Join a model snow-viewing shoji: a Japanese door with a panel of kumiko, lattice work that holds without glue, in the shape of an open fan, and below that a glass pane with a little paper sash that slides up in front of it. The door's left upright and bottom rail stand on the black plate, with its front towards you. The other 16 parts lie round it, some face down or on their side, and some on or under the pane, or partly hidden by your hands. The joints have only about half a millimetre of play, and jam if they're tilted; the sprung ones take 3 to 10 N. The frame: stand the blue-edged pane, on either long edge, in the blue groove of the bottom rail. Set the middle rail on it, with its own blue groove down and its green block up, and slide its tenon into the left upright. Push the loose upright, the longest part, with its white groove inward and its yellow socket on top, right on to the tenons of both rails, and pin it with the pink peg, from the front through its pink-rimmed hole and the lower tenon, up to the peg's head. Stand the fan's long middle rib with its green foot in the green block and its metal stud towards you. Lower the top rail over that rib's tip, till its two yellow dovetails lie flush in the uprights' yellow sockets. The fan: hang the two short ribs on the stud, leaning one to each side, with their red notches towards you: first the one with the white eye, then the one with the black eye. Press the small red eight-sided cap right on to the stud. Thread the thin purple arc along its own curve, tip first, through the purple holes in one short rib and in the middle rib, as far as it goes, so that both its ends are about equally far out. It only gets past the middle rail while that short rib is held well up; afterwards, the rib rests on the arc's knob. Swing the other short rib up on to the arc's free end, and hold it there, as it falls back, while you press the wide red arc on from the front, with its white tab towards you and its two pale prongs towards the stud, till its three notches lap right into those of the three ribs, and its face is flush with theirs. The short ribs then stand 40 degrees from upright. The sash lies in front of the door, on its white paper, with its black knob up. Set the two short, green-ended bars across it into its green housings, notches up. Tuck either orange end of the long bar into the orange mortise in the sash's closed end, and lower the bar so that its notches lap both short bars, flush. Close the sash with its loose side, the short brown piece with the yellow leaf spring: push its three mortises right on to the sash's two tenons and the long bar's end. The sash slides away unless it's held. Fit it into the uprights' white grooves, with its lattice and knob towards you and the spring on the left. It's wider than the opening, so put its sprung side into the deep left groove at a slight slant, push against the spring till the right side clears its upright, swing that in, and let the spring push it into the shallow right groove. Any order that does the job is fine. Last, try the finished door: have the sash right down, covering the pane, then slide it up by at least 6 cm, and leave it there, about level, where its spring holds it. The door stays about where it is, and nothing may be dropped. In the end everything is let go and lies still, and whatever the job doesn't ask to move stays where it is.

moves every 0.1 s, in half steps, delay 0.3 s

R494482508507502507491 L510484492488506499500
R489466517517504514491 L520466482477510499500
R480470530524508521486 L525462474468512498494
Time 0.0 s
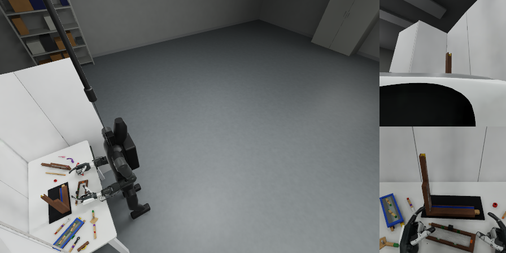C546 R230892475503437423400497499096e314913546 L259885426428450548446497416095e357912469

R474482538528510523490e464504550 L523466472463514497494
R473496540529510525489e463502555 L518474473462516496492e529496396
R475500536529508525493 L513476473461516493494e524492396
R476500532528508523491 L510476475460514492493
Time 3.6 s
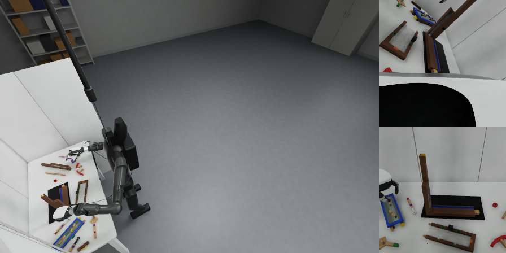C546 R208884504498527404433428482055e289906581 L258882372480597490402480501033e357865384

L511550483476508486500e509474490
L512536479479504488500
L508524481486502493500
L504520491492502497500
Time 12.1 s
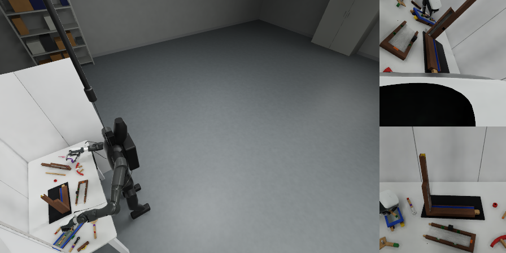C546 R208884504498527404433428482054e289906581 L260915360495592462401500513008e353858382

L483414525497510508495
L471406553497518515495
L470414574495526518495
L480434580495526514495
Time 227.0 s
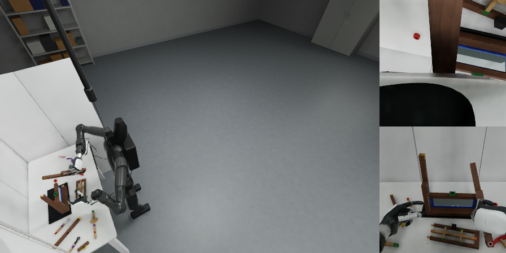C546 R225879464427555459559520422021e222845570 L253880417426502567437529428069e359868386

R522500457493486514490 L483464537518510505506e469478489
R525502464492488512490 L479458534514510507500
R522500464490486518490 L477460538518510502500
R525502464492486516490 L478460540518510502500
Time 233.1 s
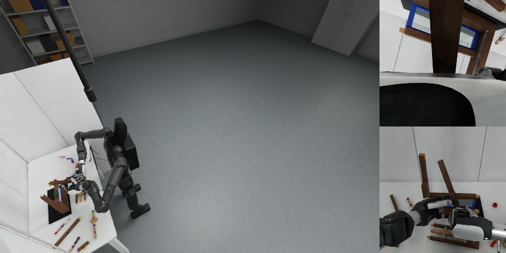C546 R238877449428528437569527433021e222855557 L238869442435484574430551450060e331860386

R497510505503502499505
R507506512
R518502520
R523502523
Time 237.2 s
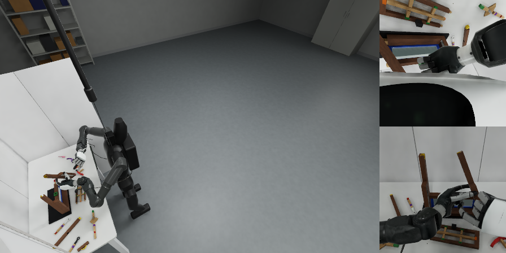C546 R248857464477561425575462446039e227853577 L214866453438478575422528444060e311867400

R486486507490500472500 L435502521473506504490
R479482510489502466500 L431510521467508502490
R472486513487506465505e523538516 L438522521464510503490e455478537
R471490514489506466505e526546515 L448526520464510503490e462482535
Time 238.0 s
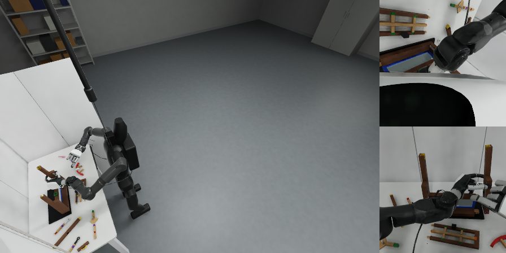C546 R240853469499557418550429450040e233863582 L192872459448507585415503448060e296860411

R463512519490512464505e535548512 L497494505
R462516520490512464505e540552512 L498494503
R461522522490514464505 L497496501
R460528524493516464500
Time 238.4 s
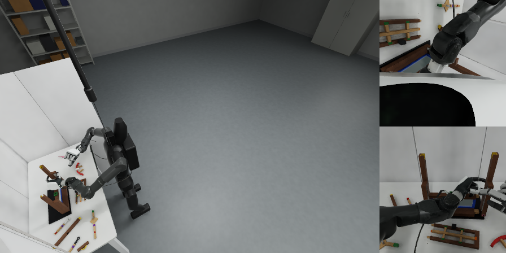C546 R234854472505551414529417453042e238869585 L192877460450513586414500450060e294859413

R463532526495516465500
R465534527494516467500
R467536528494516467500e551548510
R465540530494516467500e555552508
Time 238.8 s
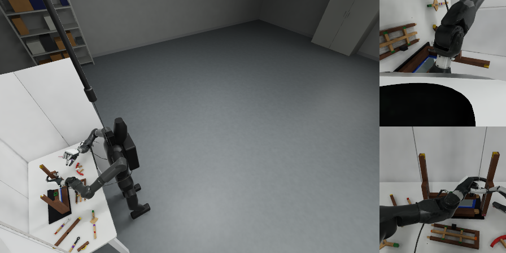C546 R227859476509546412503411454043e245877587 L191876461450513586413500450060e294859413

R465544534493518464500
R467548538495518465500
R470548540495518468500
R469548542495518468500e558536510
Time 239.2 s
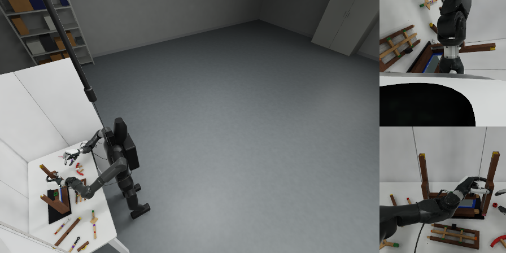C546 R220867482509540409479411459043e253883590 L191876461450513586413500450060e294859413

R471548546494520467500e564540509
R472546549492520468500
R484530535495514479500
R483522532496512485500
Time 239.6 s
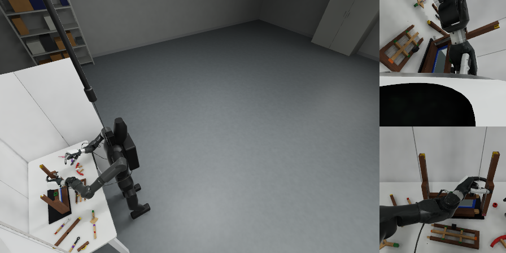C546 R215876489507536407455418465043e261888593 L191876461450513586413500450060e294859413

R483516532493512486500e542522499
R483516532493514486500e546526497
R488518528493512486500
R492510519496506492500
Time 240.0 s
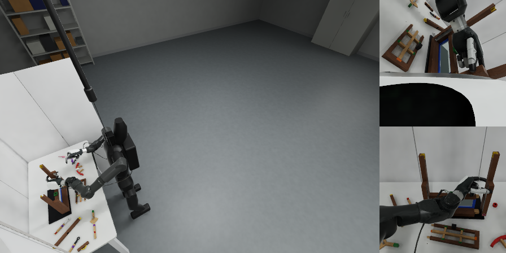C546 R212881496504533406443423471043e268891594 L191876461450513586413500450060e294859413

R492504516496506495500
R489502517494506494500e523514494
R490502518494506494500e527518492
R492504516494506494500
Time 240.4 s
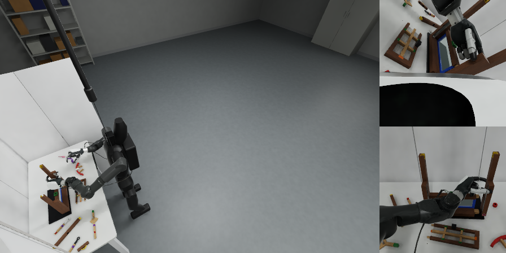C546 R210884499501530405437426476043e274894594 L191876461450513586413500450060e294859413

R492504516496506495500
R493504514494504494500
R494502513496504495500
R496500507e516512491
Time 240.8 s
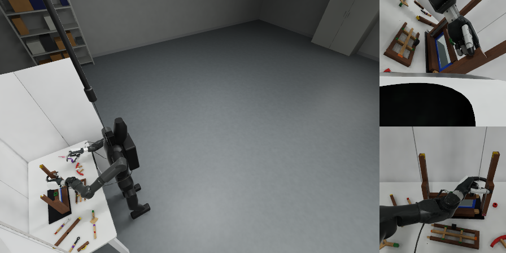C546 R209885502499528404434428480043e277895594 L191876461450513586413500450060e294859413

R498496503e514512490
R499496502
R499496502
hold
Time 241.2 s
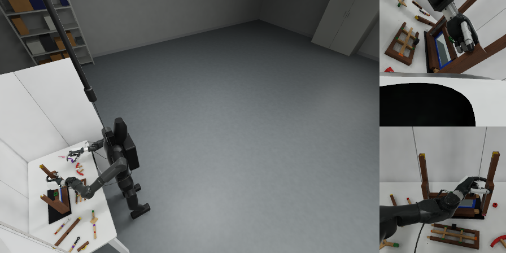C546 R208885504498527404432429481043e278896593 L191876461450513586413500450060e294859413

hold
L501504496
L501508491503498499490
L502512489
L505516489
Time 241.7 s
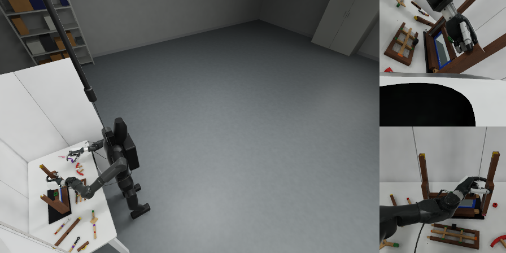C546 R208885504498527404432429482043e279897593 L191876460450513586414500450060e294859413

L506512487
L510508485499500497490
L509504487
L508504484
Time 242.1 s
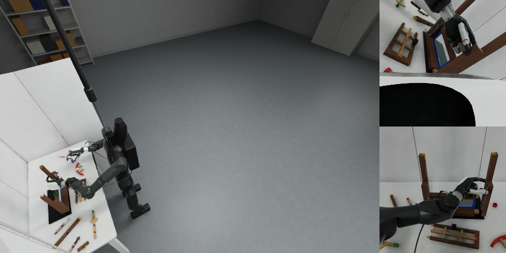C546 R208885504498527404432429482043e279897593 L192878460450512586414501449060e294860413

L508506484497500498490
L508506484
L506506487
L502508489
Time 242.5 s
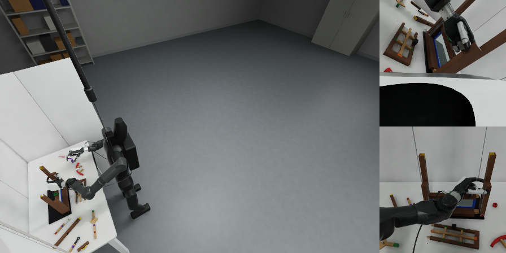C546 R208885504498527404432429482043e279897593 L193877458450512586414500449060e295860412

L501508491
L501508491
L503508492
L503508492
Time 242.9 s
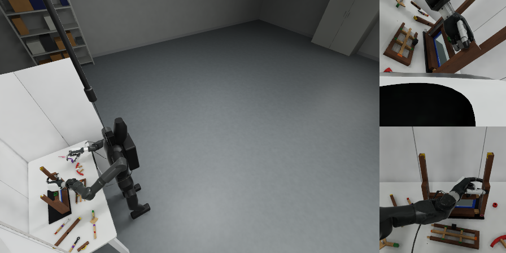C546 R208885504498527404432429482043e279897593 L193877457450512586413500450060e296860411

L500506493
L501506496
L501504498
hold
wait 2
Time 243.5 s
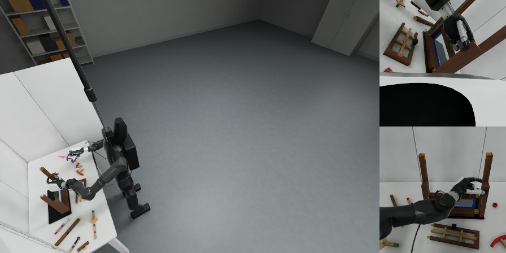C546 R208885504498527404432429482043e279897593 L194878457450513586414501450060e296860410

hold
hold
L501498503500500500514
hold
hold
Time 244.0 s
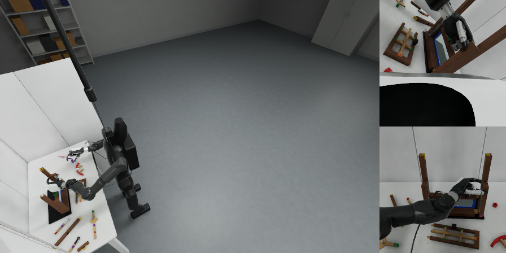C546 R208885504498527404432429482043e279897593 L194878456450514585414501449060e296860410

L500500500500500500495
L500502500500500500494
hold
hold
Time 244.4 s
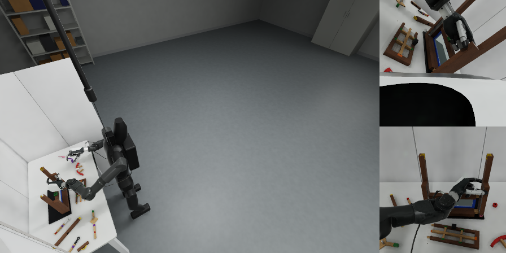C546 R208885504498527404432429482043e279897593 L194878457450513586414501450062e296860410

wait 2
L499504497500500500516
L499506494500498500516
L499504494500498500509
hold
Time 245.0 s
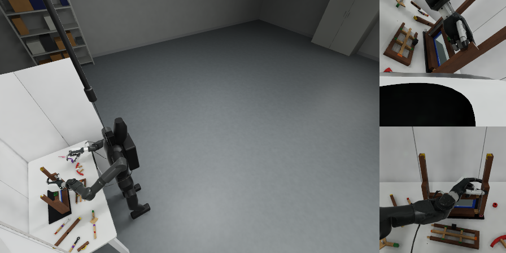C546 R208885504498527404432429482043e279897593 L194878456450513586414501450064e296860410

L505498489
L512496482
L515496474
L513500473
L512502475
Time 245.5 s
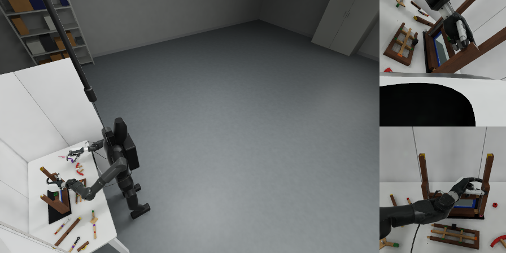C546 R208885504498527404432429482043e279897593 L194877456450513586414500450069e297859409

L511502481
L510500482
L510500482
L510500482
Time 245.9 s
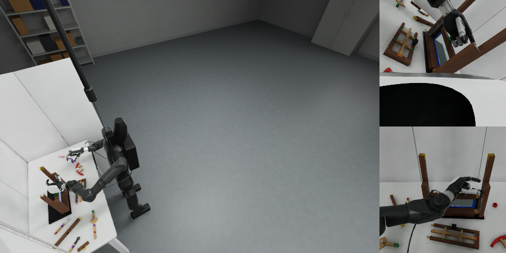C546 R208885504498527404432429482043e279897593 L196877451449514585414500449069e299859406

L506500487
L504500493
hold
hold
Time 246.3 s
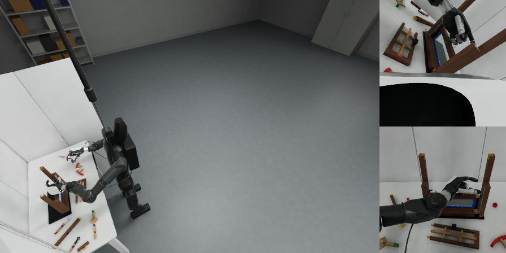C546 R208885504498527404432429482043e279897593 L198877449449514585414500448069e301858404

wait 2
R488520482504496498494 L524484500489504505500
R475540462509492494494 L549466499479506510500
R479532467506492494500 L539472492483504508500
R479528464506492494489 L542472485483500508496
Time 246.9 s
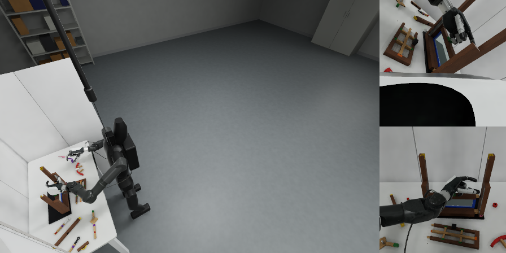C546 R208886503498527404432429481043e278897592 L199875450450514586413498450069e302857402

R475538459509490494489e470510463 L555470486479496510500
R473544455510490492495e467510459 L561468488481498511500
R473542455509490494489 L564474480482496512500
R468542454512490493489 L568480471485490512500
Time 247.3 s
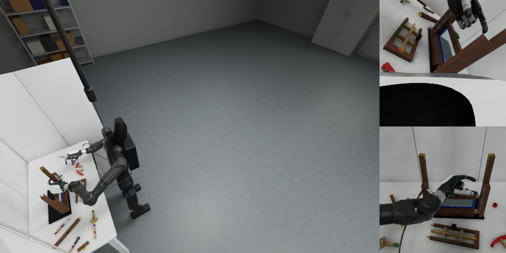C546 R204894496506533406430434472033e273898588 L209870449450521584413487452069e308854397

R471542454512490493500 L566484470488490511500
R471540454512488493489 L567494465492488509495
R469542453514488493488 L567498458493484507495
R467538456514488493500 L563502456493484507500
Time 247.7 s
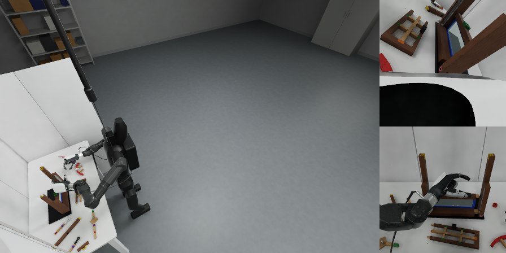C546 R198903489513540409429440463022e266898581 L221863446445524580417473451069e316851390

R466536453514488493494 L561508452496482507500
R466536450516488494493 L562512448497480505500
R466534453518490495500 L559518448498480503500
R476526453514492497500 L556522446499480502492e573542492
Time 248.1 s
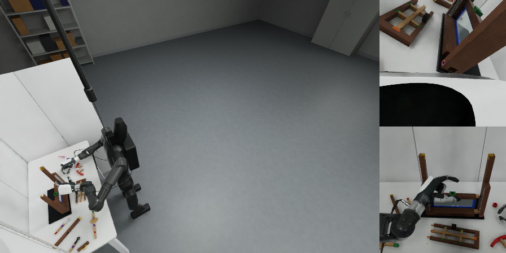C546 R193912481523548415429448451000e257897573 L233861439436522573425466444067e325852386

R485520451513492499500 L554528442498480499492e580550496
R492518451511492498500 L554534442499480497500
R494506469506496499500 L552542441499478497500
R496498488 L550542440497478498500e573540506
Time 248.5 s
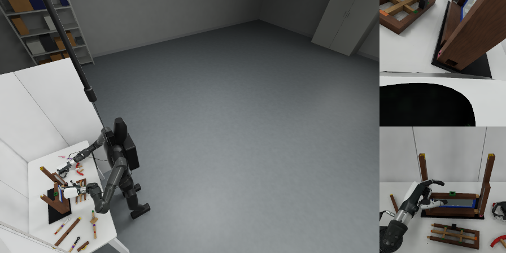C546 R188918473529556422431456443000e250894565 L243862430426520564434461436059e337857384

R498498496 L545540444497480498500e573542510
L545548444494480494494
L544554443493480493494
L541550439490482493500e568528514
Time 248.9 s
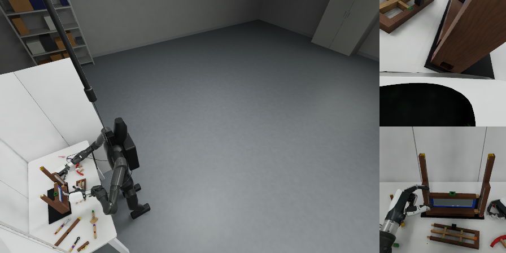C546 R188919469531557424432458440000e247893561 L251867419418520554443459428059e349863384

L542548437484482494500e573528518
L547554438484482492500
L545558444485484490500
L546548446478486490500e560510514
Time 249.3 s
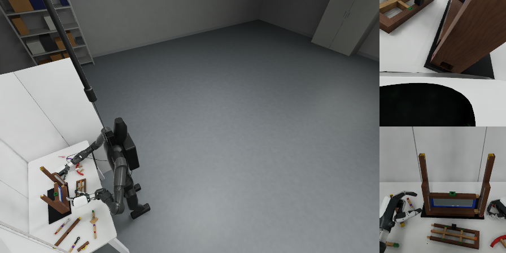C546 R188919469531558424432458440000e247893561 L259872410413523544451454426053e360868386

L545540448475488490500e563510518
L538540458482488490500
L536538464483490489500
L533522472480494491500
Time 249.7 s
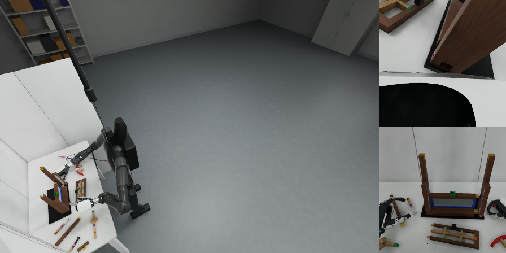C546 R188919469531558424432458440000e247893561 L266879400411532532455445430053e370869388

L531516472478494493500e542506516
L525514474483494493500e540516522
L525518481492492494500
L523516491494494494500
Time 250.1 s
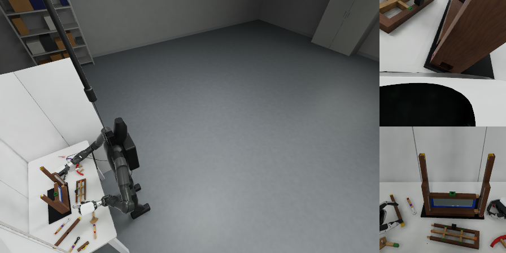C546 R188919469531558424432458440000e247893561 L272882396411539525455438436053e377869389

L519506493492496497500
L516498494489498498500e527512518
L516498494491498499500e529516522
L519504493495496497500
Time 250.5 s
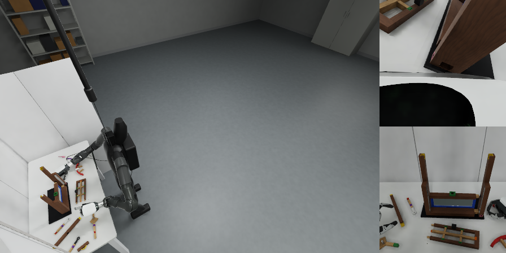C546 R188919469531558424432458440000e247893561 L275884394412543520455436438053e382870392

L514512500
L507506500e511512512
L503504499e507512512
L501504498
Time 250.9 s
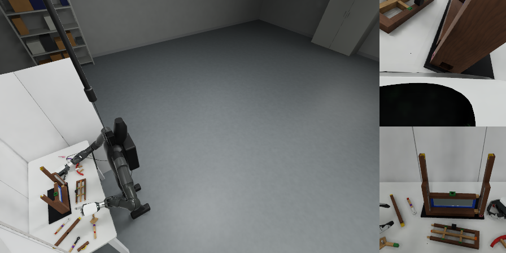C546 R188919469531558424432458440000e247893561 L278883393412544517455433441053e386871394

L500506500
L500504500
hold
hold
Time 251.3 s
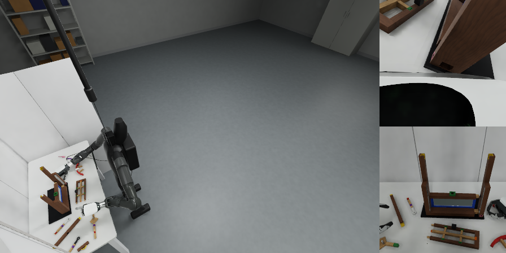C546 R188919469531558424432458440000e247893561 L279883392412544517455433441053e387872395

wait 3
R508500488
R514500476
R519500472
R516498477
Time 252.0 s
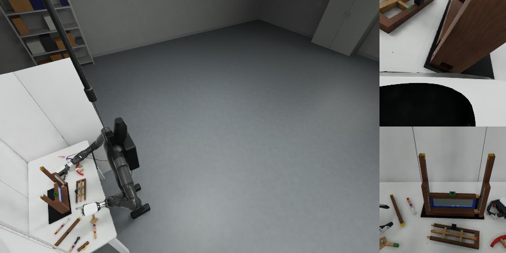C546 R188920469530558424431458440000e247894560 L279883392412544517455433441053e387872395

R511496483
R508498484
R508498484
R511498483
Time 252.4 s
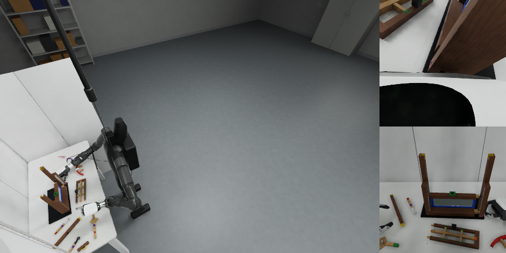C546 R191920464531558424432458440000e248895558 L279883392412544517455433441053e387872395

R512498482
R515500481
R514500483
R514500483
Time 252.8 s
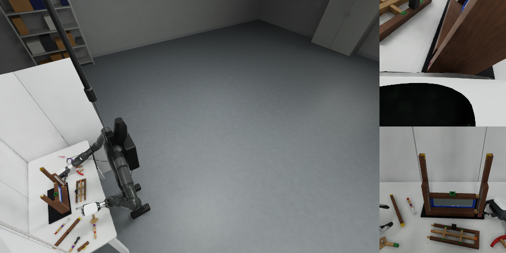C546 R192920462530558424431458441000e249895556 L279883392412544516455433441053e387872395

R512500486
R513500485
R512498482
R513498485
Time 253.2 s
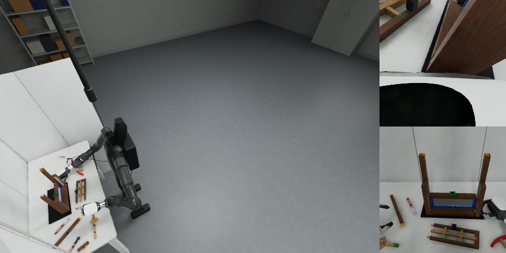C546 R193920460530558424431458441000e249896555 L279883392412544516455433441053e387872395

R511498488
R511498488
R512498489
R512498489
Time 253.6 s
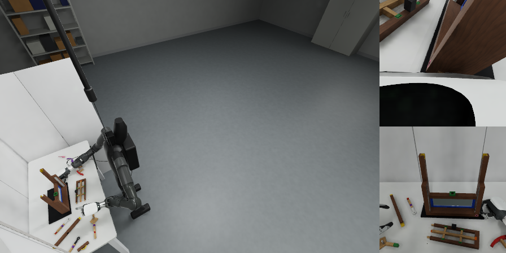C546 R193920459529558424431458441000e249896554 L279883392412544516455433441053e387872395

R512498489
R511498488
R512498489
R512498489
R509498490
R512500489
R511498491
R511498488
R511498488
R512498489
R511498491
R503500507
R493500522
R493500522
R483500529
R479500534
R477502538
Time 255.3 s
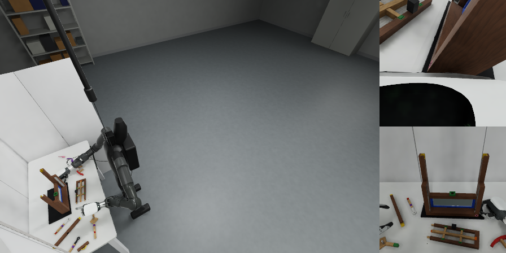C546 R193919460531558425433457440000e249895555 L279883392412544517455433441053e387872395

R482502527
R487502523
R487502523
R485502526
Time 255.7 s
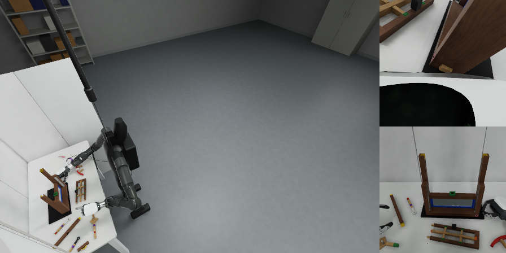C546 R191919464531558425433457439000e248894558 L279883392412544517455433441053e387872395

R483502525
R484500523
R484500523
R488500518
